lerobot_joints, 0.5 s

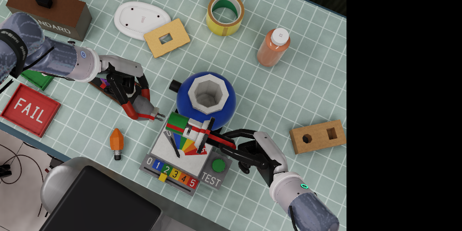R joints 44 -51 50 -101 119 27 -97, 392 -60 296, -4 100 0, 69 3 -72, 25, tips -12 74 144, -28 113 143, -27 76 81, -46 83 80, -63 89 75. L joints -113 -49 49 -89 130 42 -156, 376 116 292, -35 -88 -33, 70 -2 -71, 45, tips 14 61 145, 28 122 143, 26 80 79, 43 81 74, 61 89 69. Camera 230 -36 1109, 19 10 -98, 47 -88 0
{"right_j1.pos": 44.3, "right_j2.pos": -50.6, "right_j3.pos": 50.1, "right_j4.pos": -100.9, "right_j5.pos": 118.8, "right_j6.pos": 27.3, "right_j7.pos": -97.2, "right_grip.pos": 25, "right_thumb_x.pos": -12.5, "right_thumb_y.pos": 73.7, "right_thumb_z.pos": 143.9, "right_index_x.pos": -28.1, "right_index_y.pos": 113.4, "right_index_z.pos": 142.9, "right_middle_x.pos": -27.3, "right_middle_y.pos": 76.4, "right_middle_z.pos": 81.3, "right_ring_x.pos": -45.9, "right_ring_y.pos": 82.6, "right_ring_z.pos": 79.6, "right_little_x.pos": -63.5, "right_little_y.pos": 88.9, "right_little_z.pos": 74.8, "left_j1.pos": -113.5, "left_j2.pos": -49.5, "left_j3.pos": 48.6, "left_j4.pos": -89.2, "left_j5.pos": 129.8, "left_j6.pos": 42.3, "left_j7.pos": -155.8, "left_grip.pos": 45, "left_thumb_x.pos": 13.5, "left_thumb_y.pos": 61.2, "left_thumb_z.pos": 144.8, "left_index_x.pos": 28.3, "left_index_y.pos": 122.2, "left_index_z.pos": 142.7, "left_middle_x.pos": 25.9, "left_middle_y.pos": 79.6, "left_middle_z.pos": 79.0, "left_ring_x.pos": 43.2, "left_ring_y.pos": 81.5, "left_ring_z.pos": 74.2, "left_little_x.pos": 61.1, "left_little_y.pos": 89.0, "left_little_z.pos": 69.1}

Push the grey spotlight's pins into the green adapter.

{"right_j1.pos": 44.3, "right_j2.pos": -50.6, "right_j3.pos": 50.1, "right_j4.pos": -100.9, "right_j5.pos": 118.8, "right_j6.pos": 27.3, "right_j7.pos": -97.2, "right_grip.pos": 0, "right_thumb_x.pos": -12.5, "right_thumb_y.pos": 73.2, "right_thumb_z.pos": 144.1, "right_index_x.pos": -28.1, "right_index_y.pos": 113.0, "right_index_z.pos": 142.7, "right_middle_x.pos": -27.3, "right_middle_y.pos": 76.4, "right_middle_z.pos": 81.3, "right_ring_x.pos": -45.9, "right_ring_y.pos": 82.6, "right_ring_z.pos": 79.6, "right_little_x.pos": -63.5, "right_little_y.pos": 88.9, "right_little_z.pos": 74.8, "left_j1.pos": -115.6, "left_j2.pos": -50.0, "left_j3.pos": 48.1, "left_j4.pos": -90.3, "left_j5.pos": 128.8, "left_j6.pos": 40.6, "left_j7.pos": -157.1, "left_grip.pos": 0, "left_thumb_x.pos": 13.5, "left_thumb_y.pos": 61.1, "left_thumb_z.pos": 144.8, "left_index_x.pos": 28.3, "left_index_y.pos": 121.9, "left_index_z.pos": 142.6, "left_middle_x.pos": 25.9, "left_middle_y.pos": 79.6, "left_middle_z.pos": 79.0, "left_ring_x.pos": 43.2, "left_ring_y.pos": 81.5, "left_ring_z.pos": 74.2, "left_little_x.pos": 61.1, "left_little_y.pos": 89.0, "left_little_z.pos": 69.1}
